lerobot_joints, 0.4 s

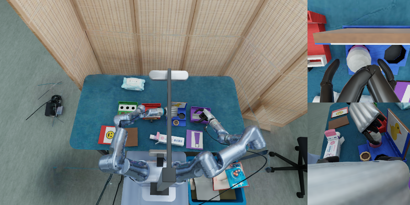R joints 34 -55 9 -105 -57 38 33, 387 -262 166, 4 90 -43, 96 -15 -22, 75, tips -13 83 131, -25 143 145, -25 80 84, -39 82 69, -57 80 62. L joints -87 -104 7 -40 107 38 1, 456 -92 72, 2 0 -100, -1 -100 0, 76, tips 35 79 131, 56 141 144, 46 80 85, 53 84 62, 67 80 48. Camera -134 30 1366, 47 1 -88, 3 -100 0
{"right_j1.pos": 33.9, "right_j2.pos": -54.6, "right_j3.pos": 8.7, "right_j4.pos": -104.9, "right_j5.pos": -57.3, "right_j6.pos": 38.3, "right_j7.pos": 32.5, "right_grip.pos": 71, "right_thumb_x.pos": -12.9, "right_thumb_y.pos": 82.7, "right_thumb_z.pos": 130.6, "right_index_x.pos": -24.8, "right_index_y.pos": 143.3, "right_index_z.pos": 144.6, "right_middle_x.pos": -24.6, "right_middle_y.pos": 80.2, "right_middle_z.pos": 83.5, "right_ring_x.pos": -39.2, "right_ring_y.pos": 82.2, "right_ring_z.pos": 69.3, "right_little_x.pos": -56.7, "right_little_y.pos": 79.8, "right_little_z.pos": 61.6, "left_j1.pos": -87.3, "left_j2.pos": -103.8, "left_j3.pos": 6.5, "left_j4.pos": -40.3, "left_j5.pos": 106.7, "left_j6.pos": 38.4, "left_j7.pos": 1.0, "left_grip.pos": 74, "left_thumb_x.pos": 34.5, "left_thumb_y.pos": 79.3, "left_thumb_z.pos": 131.1, "left_index_x.pos": 56.0, "left_index_y.pos": 141.3, "left_index_z.pos": 144.5, "left_middle_x.pos": 46.2, "left_middle_y.pos": 79.8, "left_middle_z.pos": 84.6, "left_ring_x.pos": 53.2, "left_ring_y.pos": 84.4, "left_ring_z.pos": 62.1, "left_little_x.pos": 66.8, "left_little_y.pos": 80.3, "left_little_z.pos": 48.2}

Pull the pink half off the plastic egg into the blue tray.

{"right_j1.pos": 33.9, "right_j2.pos": -54.6, "right_j3.pos": 8.7, "right_j4.pos": -104.9, "right_j5.pos": -57.3, "right_j6.pos": 38.3, "right_j7.pos": 32.5, "right_grip.pos": 69, "right_thumb_x.pos": -12.9, "right_thumb_y.pos": 82.7, "right_thumb_z.pos": 130.6, "right_index_x.pos": -24.8, "right_index_y.pos": 143.4, "right_index_z.pos": 144.6, "right_middle_x.pos": -24.6, "right_middle_y.pos": 80.2, "right_middle_z.pos": 83.5, "right_ring_x.pos": -39.2, "right_ring_y.pos": 82.2, "right_ring_z.pos": 69.3, "right_little_x.pos": -56.7, "right_little_y.pos": 79.8, "right_little_z.pos": 61.6, "left_j1.pos": -86.9, "left_j2.pos": -106.4, "left_j3.pos": 7.5, "left_j4.pos": -36.5, "left_j5.pos": 107.6, "left_j6.pos": 39.4, "left_j7.pos": -0.5, "left_grip.pos": 37, "left_thumb_x.pos": 30.9, "left_thumb_y.pos": 87.2, "left_thumb_z.pos": 123.6, "left_index_x.pos": 56.6, "left_index_y.pos": 128.0, "left_index_z.pos": 143.0, "left_middle_x.pos": 46.2, "left_middle_y.pos": 79.8, "left_middle_z.pos": 84.6, "left_ring_x.pos": 53.2, "left_ring_y.pos": 84.4, "left_ring_z.pos": 62.1, "left_little_x.pos": 66.8, "left_little_y.pos": 80.3, "left_little_z.pos": 48.2}
